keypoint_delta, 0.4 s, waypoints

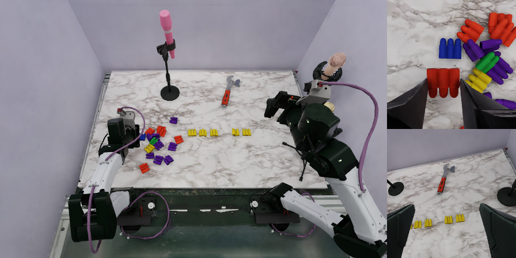R 291 544 420, 3 15 99, 98 18 -6, 87. L -273 862 456, 3 67 74, 100 0 -5, 40. Camera 947, 0 86 51, 100 0 0

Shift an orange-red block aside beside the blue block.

R500500500500500500500500500 L485531471491511489520510491
